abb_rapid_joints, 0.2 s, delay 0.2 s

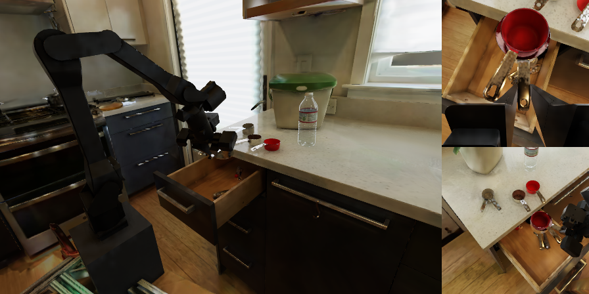R joints -5 89 49 -25 -11 -23, 347 5 54, 44 16 -88, 35 -94 1, 15. Camera -79 -473 351, 64 66 -40, 69 -72 -7
MoveAbsJ [-4.8,88.7,49.5,-24.8,-11.3,-22.8], vmax, fine, tool0;
g_MoveTo 14.7;

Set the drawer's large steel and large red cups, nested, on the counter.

MoveAbsJ [-16.3,95.5,67.9,-36.1,-11.0,-21.7], vmax, fine, tool0;
g_MoveTo 0.0;
